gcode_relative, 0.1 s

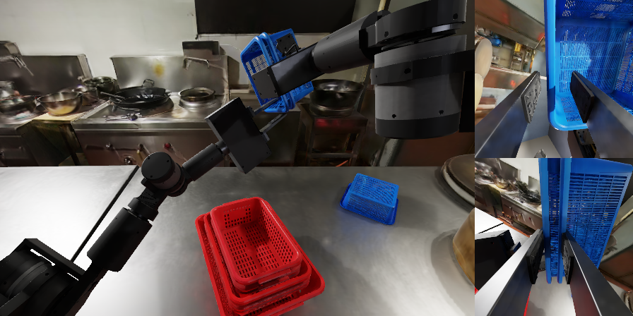R 632 -71 490, 92 24 -30, 34 -87 35, 19. L 679 -79 397, 50 -77 39, 15 52 84, 35. Base. Camera 134 -3 580, 86 3 -51, 3 -100 -1

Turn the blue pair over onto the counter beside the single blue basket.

T1 G91 G1 X3.0 Y-6.7 Z-11.0 A-2.3 B-0.8 C-0.2 S0.3
T2 G91 G1 X-10.0 Y21.5 Z-5.6 A1.5 B-2.0 C-0.4 S34.2
